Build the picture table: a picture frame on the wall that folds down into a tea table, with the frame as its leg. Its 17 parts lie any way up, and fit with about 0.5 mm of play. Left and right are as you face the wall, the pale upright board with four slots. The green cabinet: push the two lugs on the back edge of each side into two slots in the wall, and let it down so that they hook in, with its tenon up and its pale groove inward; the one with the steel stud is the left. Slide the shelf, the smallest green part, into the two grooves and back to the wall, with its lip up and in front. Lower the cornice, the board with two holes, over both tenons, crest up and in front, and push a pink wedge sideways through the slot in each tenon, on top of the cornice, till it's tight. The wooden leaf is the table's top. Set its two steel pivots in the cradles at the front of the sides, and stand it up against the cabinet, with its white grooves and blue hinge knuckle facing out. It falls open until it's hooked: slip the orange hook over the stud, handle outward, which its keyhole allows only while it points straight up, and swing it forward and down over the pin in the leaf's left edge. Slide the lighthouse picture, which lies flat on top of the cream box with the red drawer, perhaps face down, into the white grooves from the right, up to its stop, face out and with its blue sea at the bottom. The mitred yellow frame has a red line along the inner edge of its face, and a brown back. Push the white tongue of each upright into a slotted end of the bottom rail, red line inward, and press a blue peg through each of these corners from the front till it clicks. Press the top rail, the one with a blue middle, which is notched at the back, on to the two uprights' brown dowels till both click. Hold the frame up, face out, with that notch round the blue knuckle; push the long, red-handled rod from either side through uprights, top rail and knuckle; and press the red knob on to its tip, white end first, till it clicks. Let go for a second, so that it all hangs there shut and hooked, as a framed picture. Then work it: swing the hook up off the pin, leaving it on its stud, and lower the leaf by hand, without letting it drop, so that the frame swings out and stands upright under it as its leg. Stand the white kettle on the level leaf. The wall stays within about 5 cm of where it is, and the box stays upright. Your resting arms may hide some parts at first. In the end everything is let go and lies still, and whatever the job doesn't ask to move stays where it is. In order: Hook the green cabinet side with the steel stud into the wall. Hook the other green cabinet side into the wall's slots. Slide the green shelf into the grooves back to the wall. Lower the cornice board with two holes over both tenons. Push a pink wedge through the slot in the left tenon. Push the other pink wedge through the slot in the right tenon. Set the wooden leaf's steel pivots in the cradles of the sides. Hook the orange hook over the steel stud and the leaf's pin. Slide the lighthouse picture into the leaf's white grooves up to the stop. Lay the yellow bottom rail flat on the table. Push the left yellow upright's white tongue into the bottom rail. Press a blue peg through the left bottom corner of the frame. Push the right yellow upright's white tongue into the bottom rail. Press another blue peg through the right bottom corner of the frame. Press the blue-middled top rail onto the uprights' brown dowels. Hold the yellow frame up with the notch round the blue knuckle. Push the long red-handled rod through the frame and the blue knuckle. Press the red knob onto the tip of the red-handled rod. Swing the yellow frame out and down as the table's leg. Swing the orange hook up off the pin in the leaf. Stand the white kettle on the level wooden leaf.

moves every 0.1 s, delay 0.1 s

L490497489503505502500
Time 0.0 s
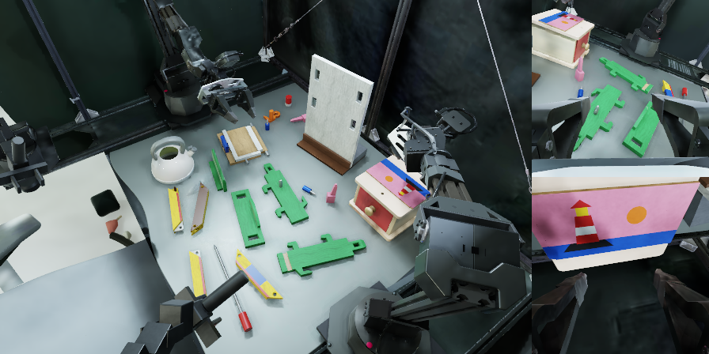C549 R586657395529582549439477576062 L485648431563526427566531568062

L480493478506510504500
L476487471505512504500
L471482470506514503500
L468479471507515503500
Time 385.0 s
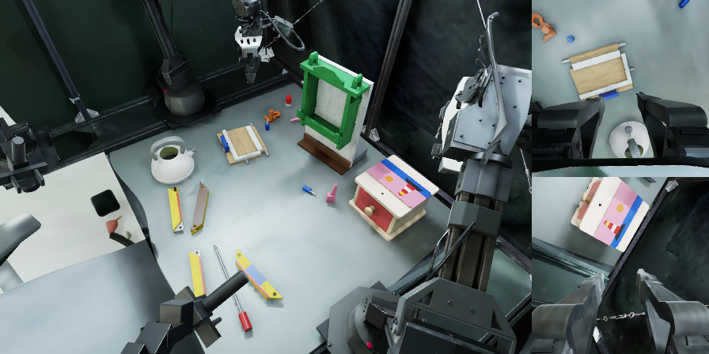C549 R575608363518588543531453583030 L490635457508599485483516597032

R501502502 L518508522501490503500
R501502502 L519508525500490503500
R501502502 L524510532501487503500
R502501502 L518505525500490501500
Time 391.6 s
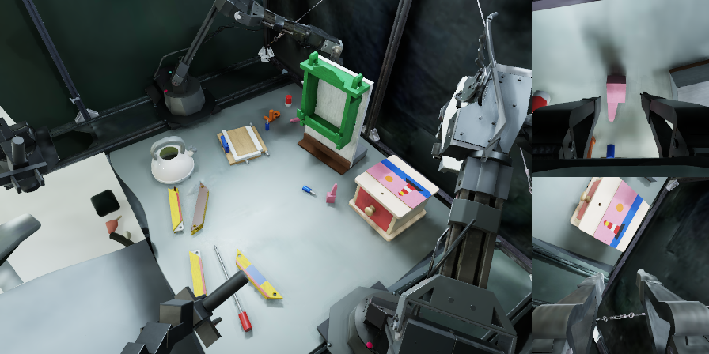C549 R575608363518589543531454583030 L534688487477597488456500590040

L496506499500501500500
L496503499
L497501499
L497501500
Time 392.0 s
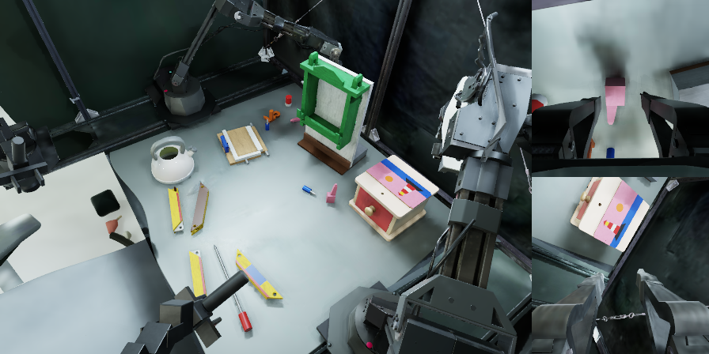C549 R575608363518589543531454583030 L534689487477597488457500590040

L497501500
L497501500
L497501500
L497501500
L497499500
L498499499
L500498500
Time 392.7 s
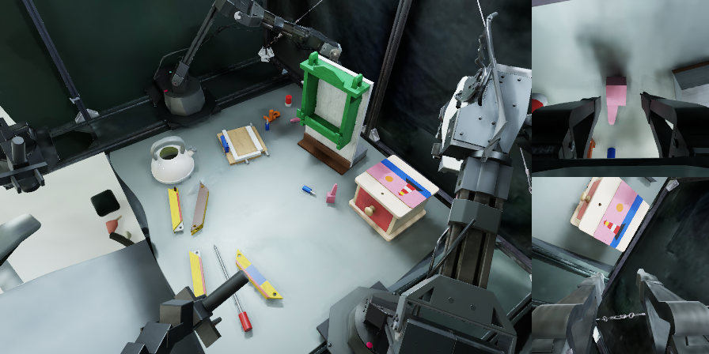C549 R575608363518589543531454583030 L533690487476596489457500590040

L501497499
L501497499
L500498500
L501497499
L499503499
L497508498
L497507498
L498508498
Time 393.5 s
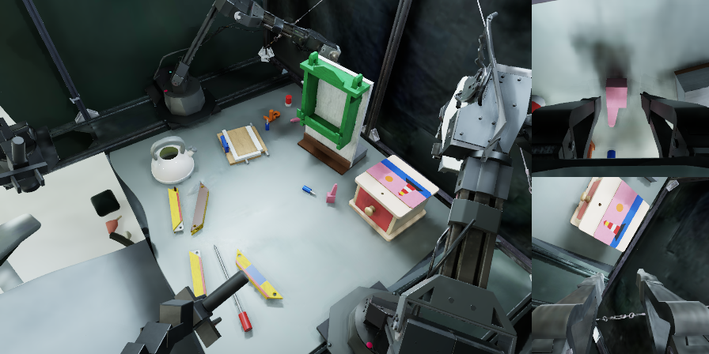C549 R575608363518589543531454583030 L533692486477597489457500590040

L498508499
L498507499
L498508500
L499508500
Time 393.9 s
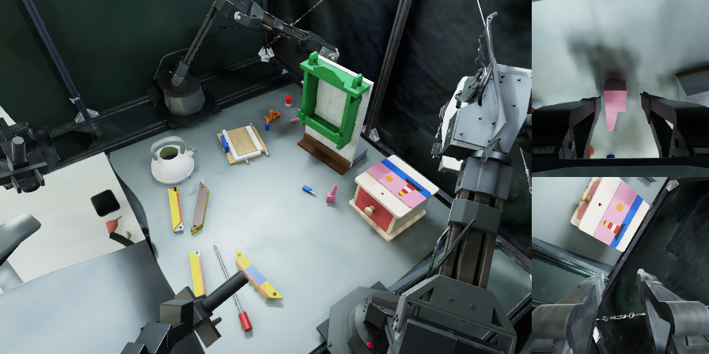C549 R575608363518589543531454583030 L533693486478597489457501590040

L498509500
L498510500
L498511500
L498511499
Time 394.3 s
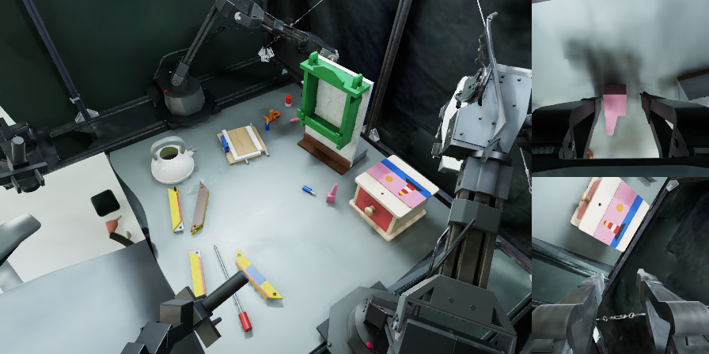C549 R575608363518589543531454583030 L533695486478597489457501590040

L498509500
L498508499
L498508500
L498508500
L498508500
L498508499
L498508500
L497509499
L497509499
L498508500
L498508499
L497509500
L498508500
L498508500
L497508500
L497509500
L497508500
L497508500
L497505500
L497502500
L498499500
L498496500
L499496500
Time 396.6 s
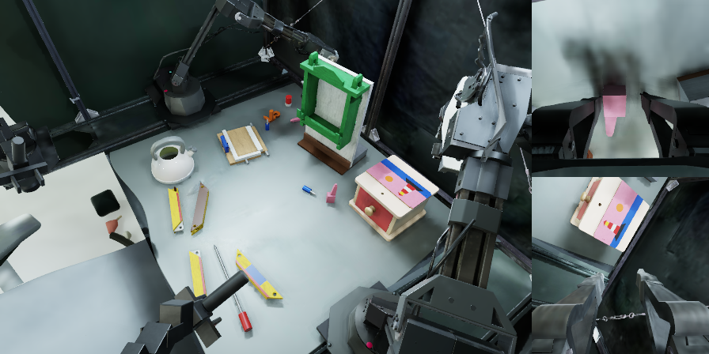C549 R575608363518589543531454583030 L532695486477597488457501590040

L500497500
L501498500
L502498500
L501498500
L502498501
L502498500
L502498500
L502498500
L502498500
L502498500
L502498500
L501498500
L502496502500499498500
L503495503500498497500
L502495502
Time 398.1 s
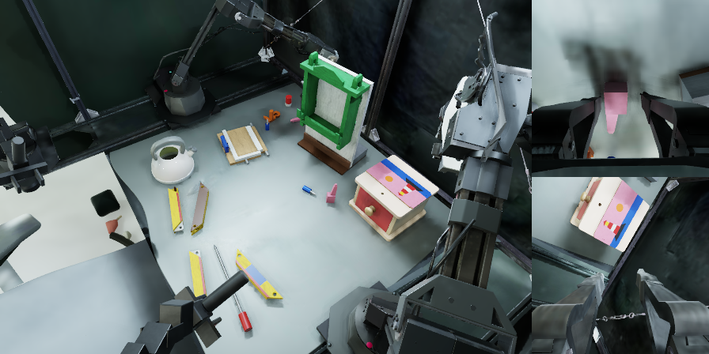C549 R575608363518589543531454583030 L532694486477597488457501590040

L501496502
L501496503
L501497503
L500498501500499501500
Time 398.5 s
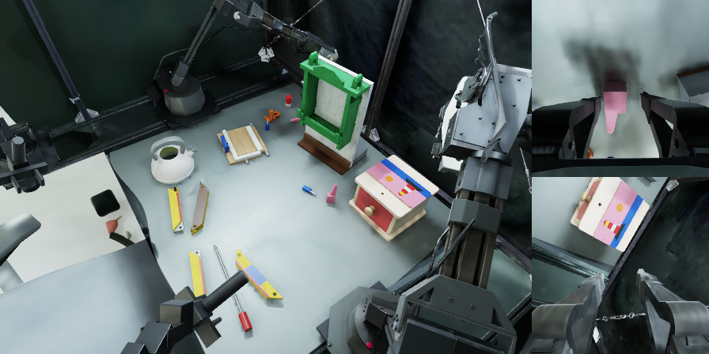C549 R575608363518589543531454583030 L532694486478597488457501590040

L499501500500500502500
hold
L502501500
L502502500
L502502500
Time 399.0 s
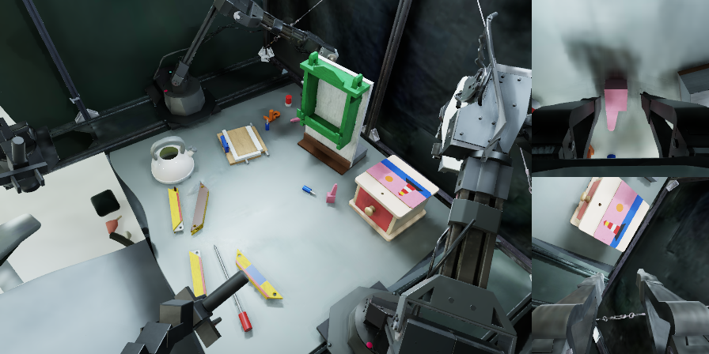C549 R575608363518589543531454583030 L532693486477597488457501590040

L501502500
L502502500
L502502500
L502502500
L502503500
L501503500
L500503500
L500503500
L500503500
L500504502500499500500
L500505503500498500500
L500504503
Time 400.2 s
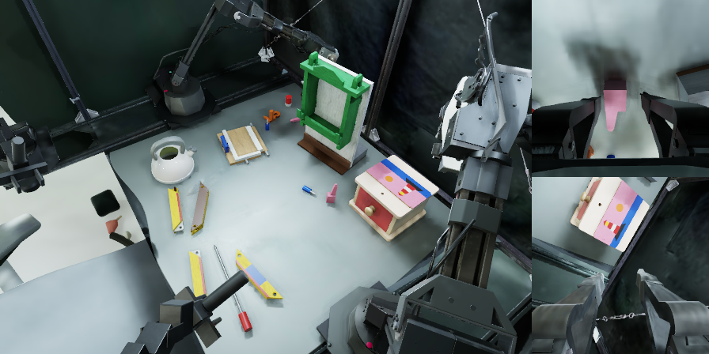C549 R575608363518589543531454583030 L533693486478597488457501590040

L498504503
L498504503
L497504503
L498503502
L498502501500500501500
L498502501
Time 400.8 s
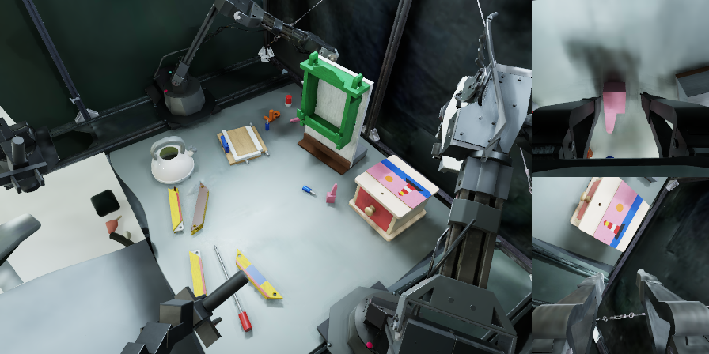C549 R575608363518589543531454583030 L533694486478597488457501590040

L498502502
L499502502
L499502502
L499502502
L499502501
L499502501
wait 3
L500500501500500500460
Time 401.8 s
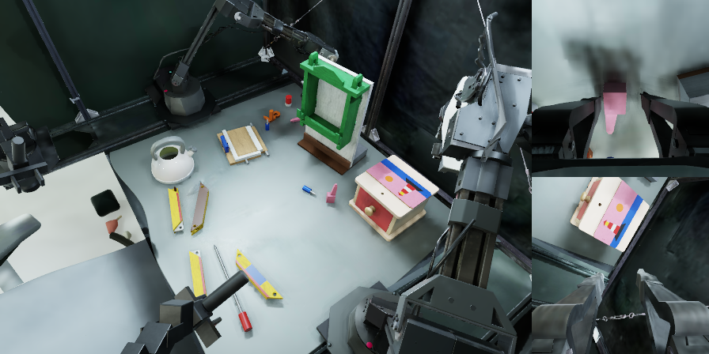C549 R575608363518589543531454583030 L532694486477597488457501590040

L500500501500500500460
L500500501500500500475
L499501500500500500480
L500500501500500500480
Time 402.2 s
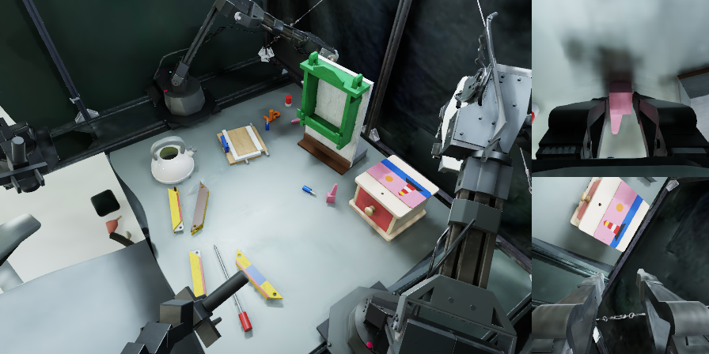C549 R575608363518589543531454583030 L532694486477597488457501590021

L499500500500500500480
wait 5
L500487500
L500474500
L499463502502504499490
L502457504504507497490
L500463510507514495490
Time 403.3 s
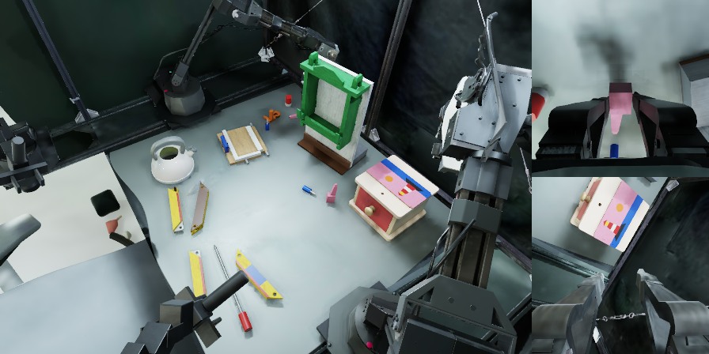C549 R575608363518589543531454583030 L530687488475596491459498591021

L497471513508520494490
L496476514510522495490
L494478514511523496490
L494478515511523496490
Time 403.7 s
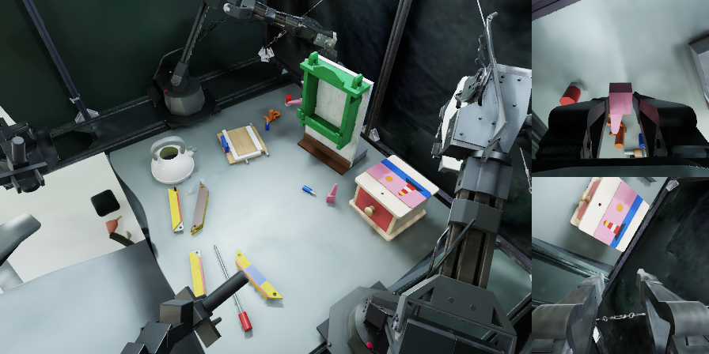C549 R575608363518589543531454583030 L529679494479598507482489598021

L494477516511522497490
L495476516511522497490
L496476517512522498490
L496475516512522499490
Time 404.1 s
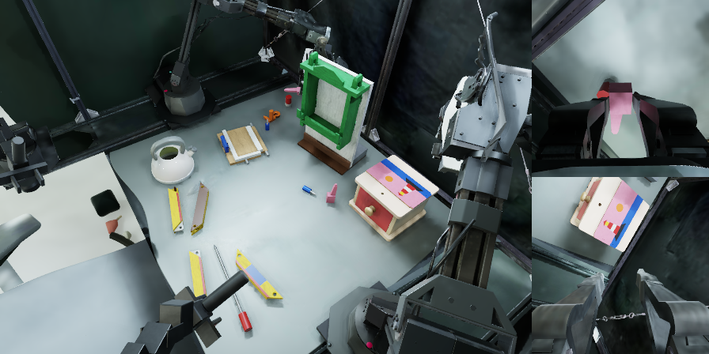C549 R575608363518589543531454583030 L526673500484596524507476597021

L497475516512522499490
L498474515513522499490
L499473515513521499490
L499472514513521500490
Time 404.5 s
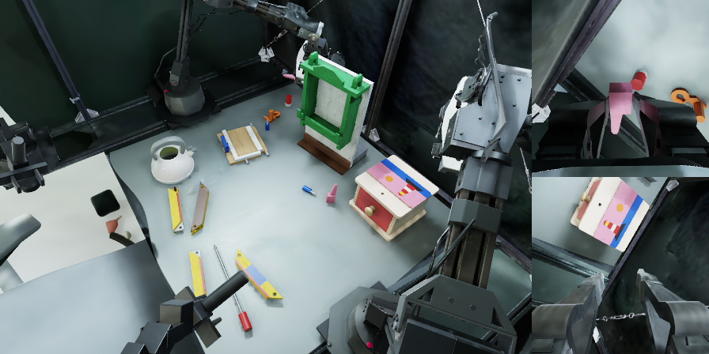C549 R575608363518589543531454583030 L524665506492591541532463587021

L500471515513521500490
L500470514514521501490
L501469512514521501490
L501470510515520502490
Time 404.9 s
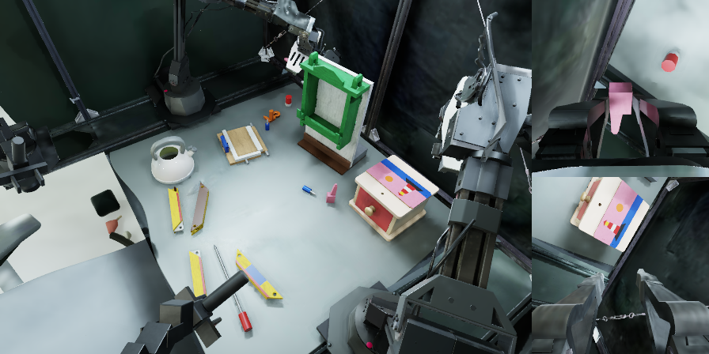C549 R575608363518589543531454583030 L524656512502583555553452570021

L501468510515520501490
L501473508513516501490
L501479505510513501490
L502482503508511501490
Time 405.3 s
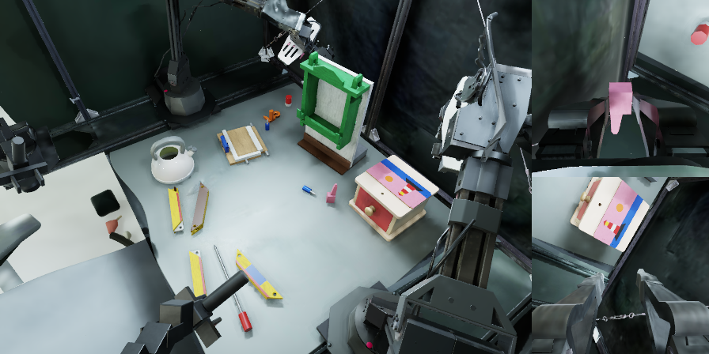C549 R575608363518589543531454583030 L523648516511574566566445551021

L503482502508510501490
L503477503511513503490
L502472504514516504490
L502470503516518505490
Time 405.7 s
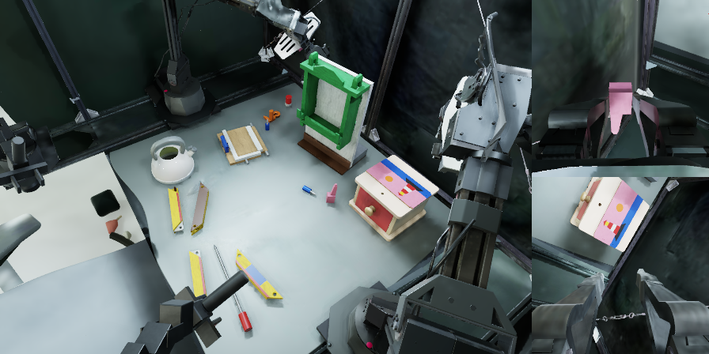C549 R575608363518589543531454583030 L523641518518567572575443534021

L503469502516518505490
L503470500516518506490
L503470499516517506490
L504472496516517507490
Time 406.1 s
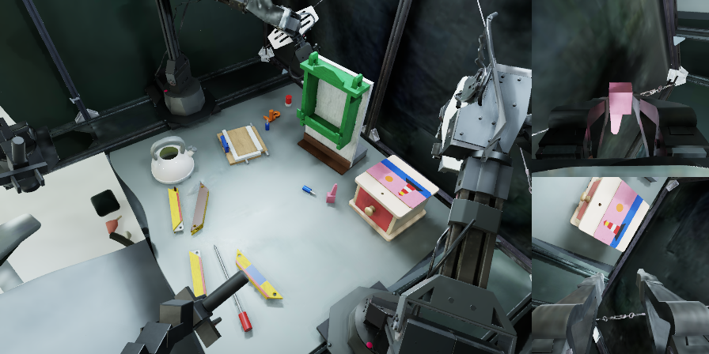C549 R575608363518589543531454583030 L523632520529555578584447507021

L504474494516516508490
L505476491516516509490
L504479489516516510490
L504482488516515511490
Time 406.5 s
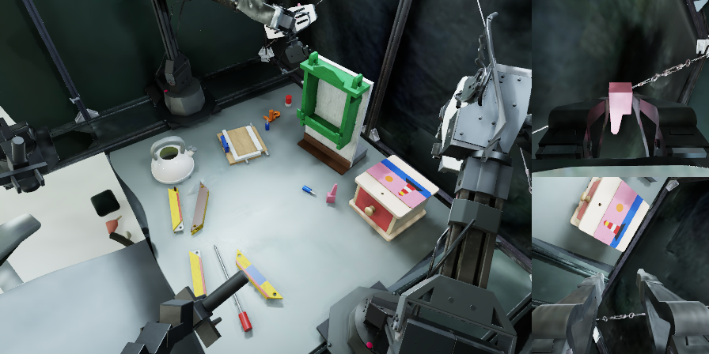C549 R575608363518589543531454583030 L524624518538545581589459481021

L504484486515515512490
L504487484515514513490
L504487483515514512490
L503489481515514512490
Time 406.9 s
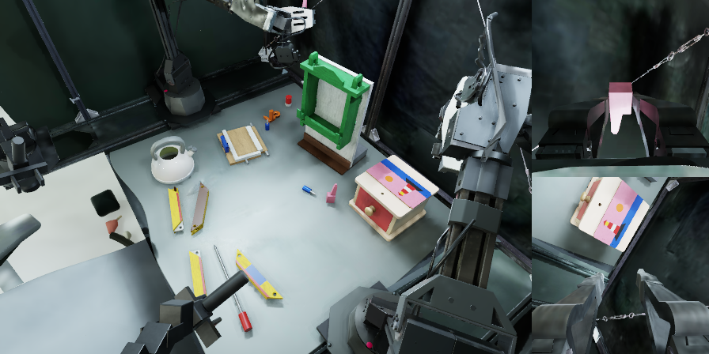C549 R575608363518589543531454583030 L525620514545538581589479460021

L502490481516513513490
L502491480516513513490
L503491480516513513490
L502492481515512512490
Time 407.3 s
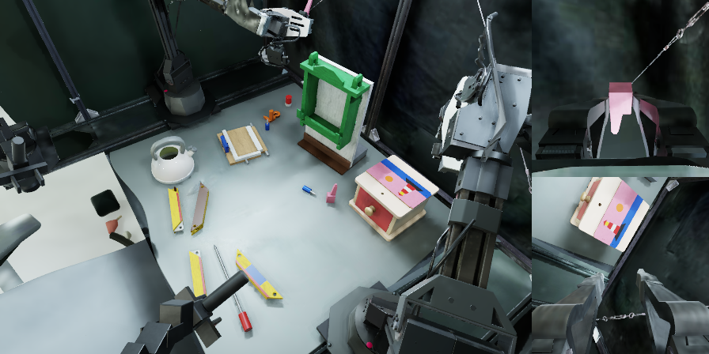C549 R575608363518589543531454583030 L525617509552531580583503445021

L501493483514510510490
L501494484512508508490
L502496488508505505490
L501496490507505504490
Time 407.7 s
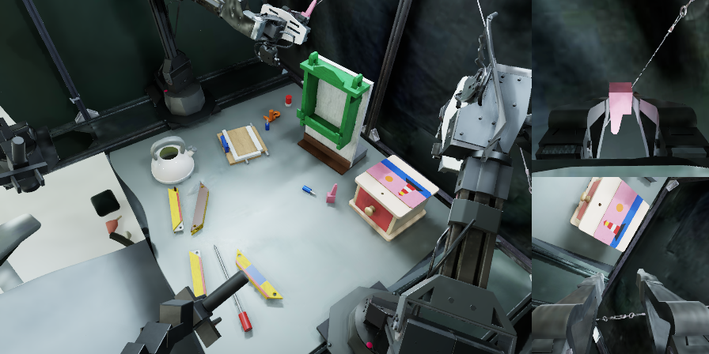C549 R575608363518589543531454583030 L525615504556527578577519439021

L501496490508505505490
L502497487509506506490
L501496487508506506490
L501497489507505504490
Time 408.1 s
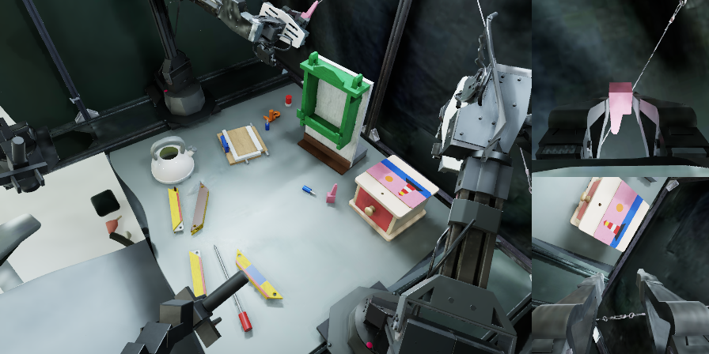C549 R575608363518589543531454583030 L525615502558526577571529436021

L501498492505503502490
L501498495503502501490
L501498496
L502498496
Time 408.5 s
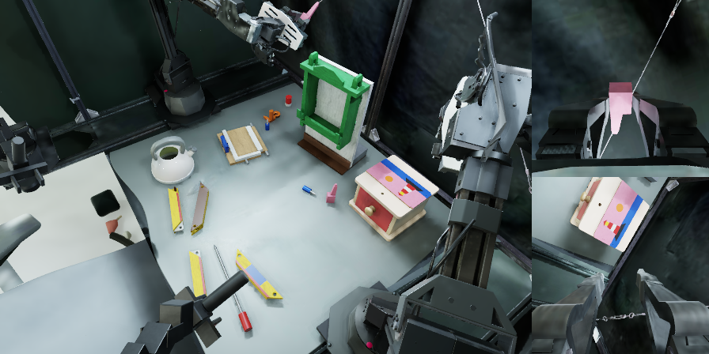C549 R575608363518589543531454583030 L525615501559525577570532436021

L502499495
L502499496
L502499496
L502499496
L502499495
L502499496
L501499496
L502499496
L502500495
L502499496
L501498489508505505490
L501497483514508510490
L500496478517510512490
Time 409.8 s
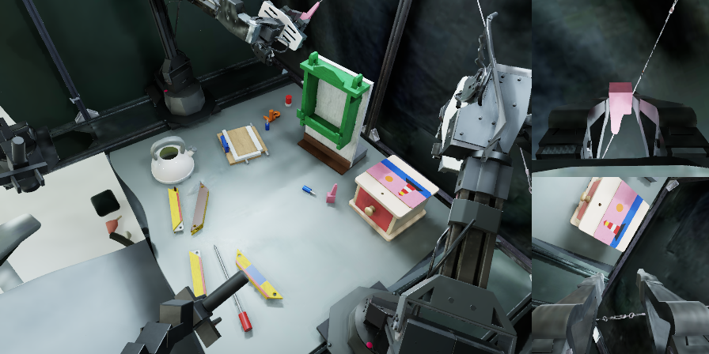C549 R575608363518589543531454583030 L525614499561523576565540435021

L499496478517510512490
L498498478518510513490
L498497478519510512490
L498496478519510512490
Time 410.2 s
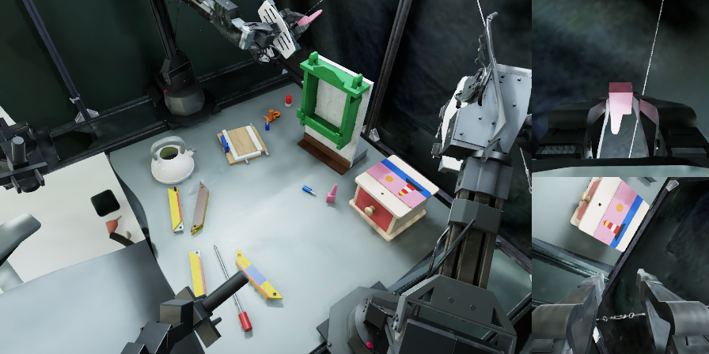C549 R575608363518589543531454583030 L524613492567518572548563439021

L497496478519510511490
L497496482516508509490
L497497484513507507490
L497497487511506506490
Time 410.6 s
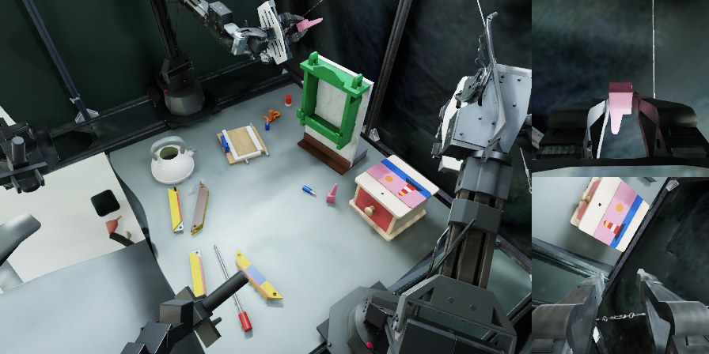C549 R575608363518589543531454583030 L523612486572513568534579448021

L498497487511505505490
L497498483515507507490
L495498480518508509490
L493498477520509510490
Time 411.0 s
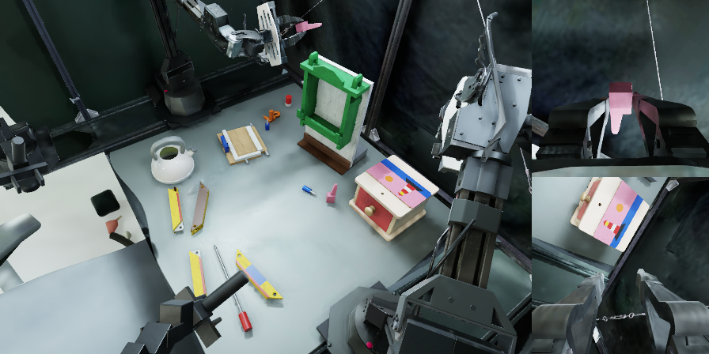C549 R575608363518589543531454583030 L522612482576510564523588459021

L493498477521509509490
L492499476521509508490
L491501477520509508490
L493501482514506506490
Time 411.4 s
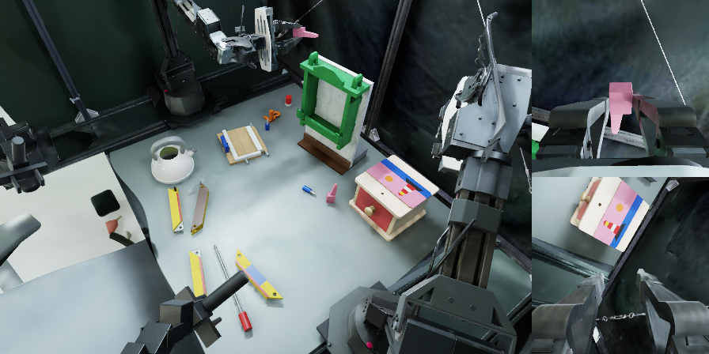C549 R575608363518589543531454583030 L519612474582505557508598480021

L493503486511505504490
L494505488509504503490
L494505489508504502490
L494504490507503502490
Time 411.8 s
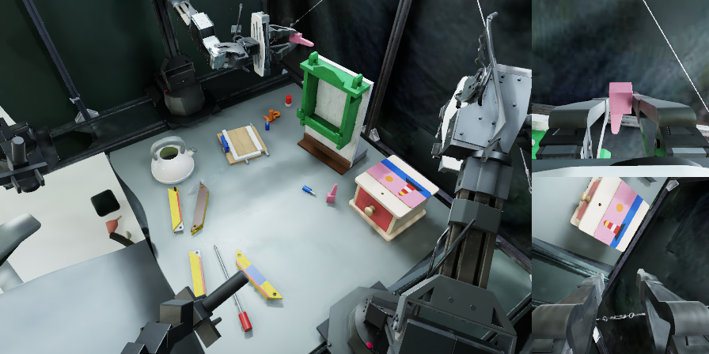C549 R575608363518589543531454583030 L517613471585503553503599489021

L495504491507503502490
L495503491507503502490
L495504491507503502490
L496503492506503502490
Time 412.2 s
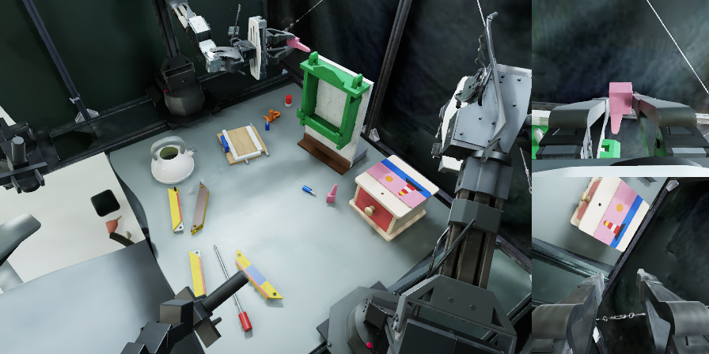C549 R575608363518589543531454583030 L515615469586503551500600494021

L497502493504502501490
L499500495503501500490
L499500496
L500500497
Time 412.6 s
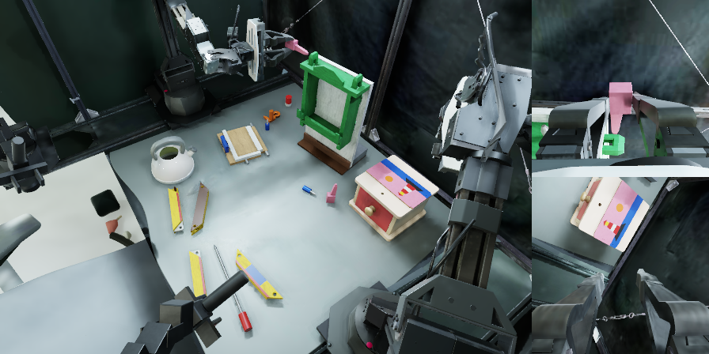C549 R575608363518589543531454583030 L515615468587502550500600496021

L500500497
L500500497
L500500497
L500500497
L500500496
L500500496
L500500496
L500500496
L500500496
L500500497
L500500496
L501502495
L503504493
L504505493
L505504492
L506505492
L505504493
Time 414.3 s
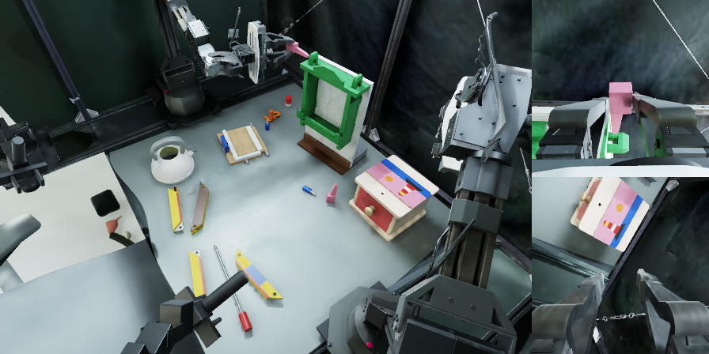C549 R575608363518589543531454583030 L516617466587502550499600497021

L504502495
L503499496
L503500496
L503499496
L503499496
L503498496
L503499496
L502499496
L502499497
L503499496
L502499497
L503499497
L502499497
L502499497
L502499497
L505499494501501498490
L507499492
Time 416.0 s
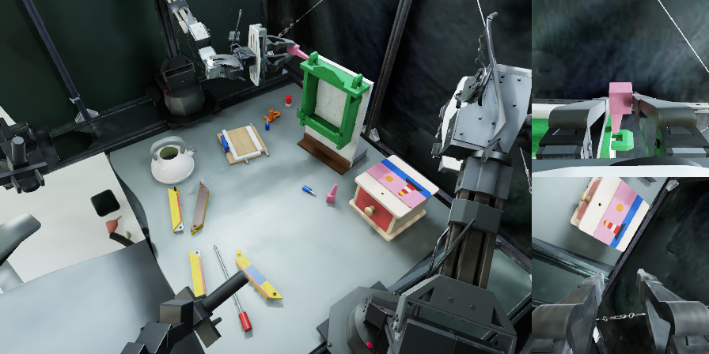C549 R575608363518589543531454583030 L516618466587502549499600497021

L506499493
L506499493
L508499493
L507499494
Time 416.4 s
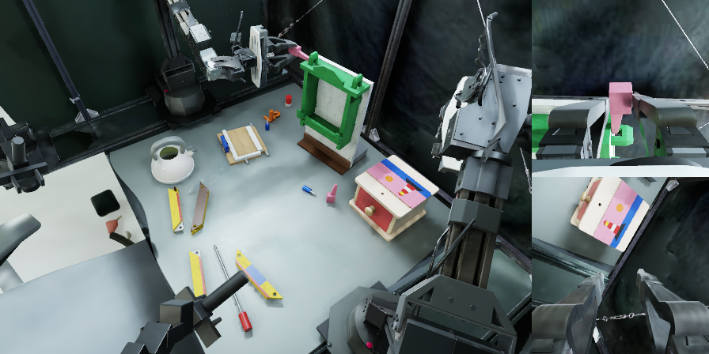C549 R575608363518589543531454583030 L517618464588501548500600497021

L507499494502499499490
L508498493
L506499494
L504499496
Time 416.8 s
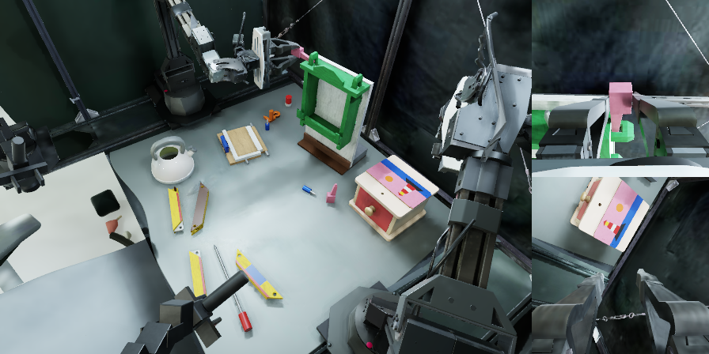C549 R575608363518589543531454583030 L519618462587501549500600498021

L503499497
L503499497
L503499498
L503498498
L503499498
L503499498
L503499498
L503499498
L503499497
L503499498
L503499498
L503499498
L502499498
L502499498
L502499499
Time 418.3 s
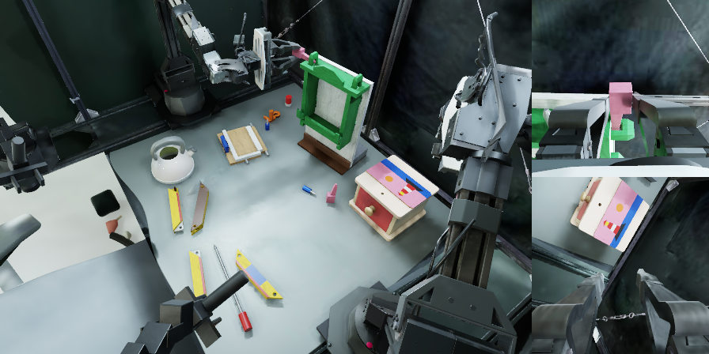C549 R575608363518589543531454583030 L519618462587500549501600498021

L502499499
L502499498
L502499499
L502500499
L502499499
L502499499
L502499499
L502499499
L502499499
R491508508499497507500 L501499499
R481517517498495514500
R483517517498495513500
R481520518497496515494
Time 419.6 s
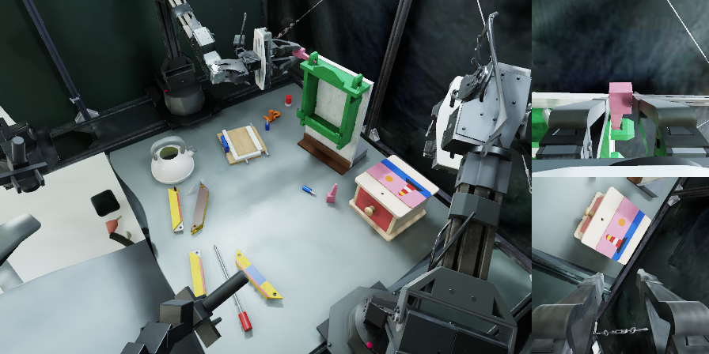C549 R571612367506590542532458585030 L519618462587500549501600498021

R478522520497496518494
R484518515497497514500
R482516515498497515495
R477516518499497518500
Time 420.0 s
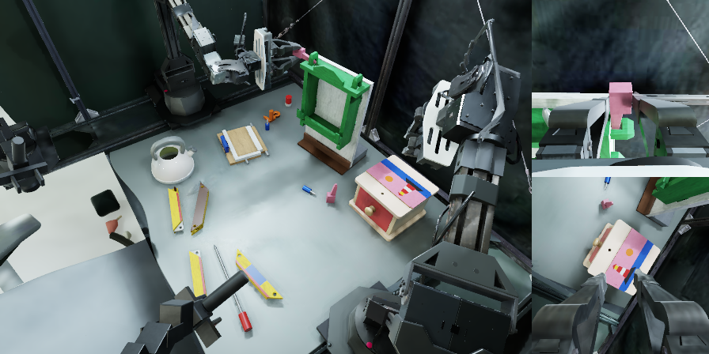C549 R564617373488591540534466588023 L520617462587500549501600499021

R474518520498497522494
R474517521498498523500
R476513521499499523495
R476512521499500523500
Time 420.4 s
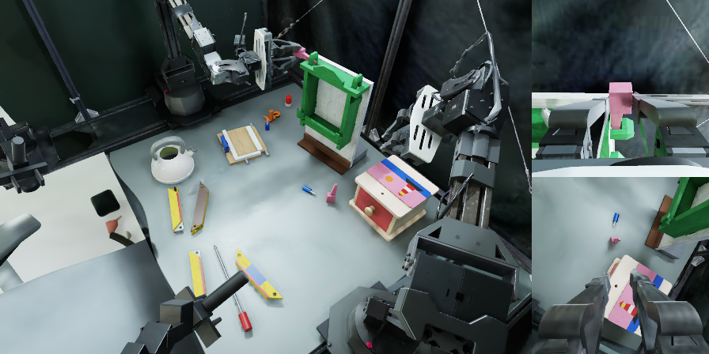C549 R555623381463586536539478590016 L520617462587500549501600499021

R479508520500501524495
R480506520500502524500
R483504521500504524500
R485503521499504524500
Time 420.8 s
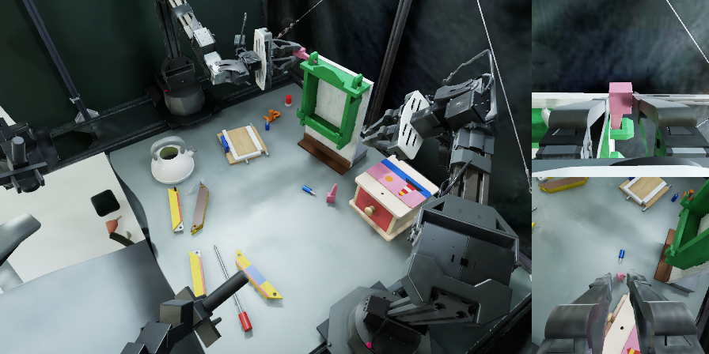C549 R548626389442573536544491589011 L520617462587500549501600499021

R488501521500505524500
R491499522500506523500
R494498522501507523494
R496497522500508523494
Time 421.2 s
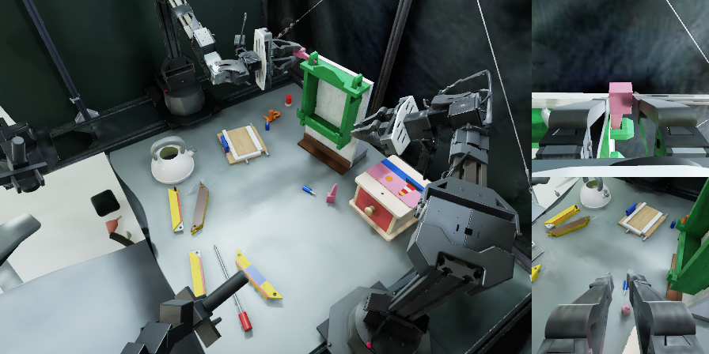C549 R544627397427555539550505586007 L520617462587500549501600499021

R500497523500509523494
R502497523500510523500
R506497523500511522500
R509497523500512522500
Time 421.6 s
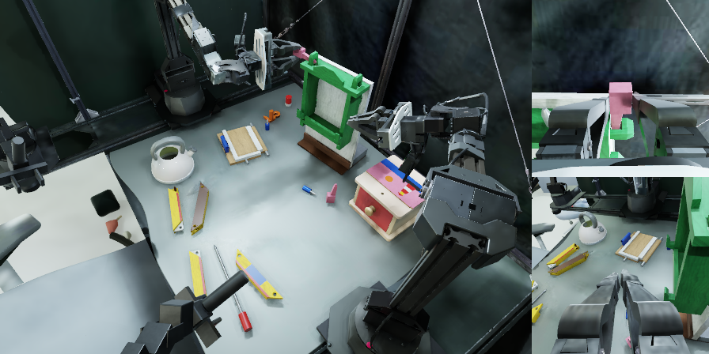C549 R544627405419536547556520581000 L520617462587500549501600499021

R510497519500510518500
R510497515501509514500
R510497512501508512500
R510496510501508511500
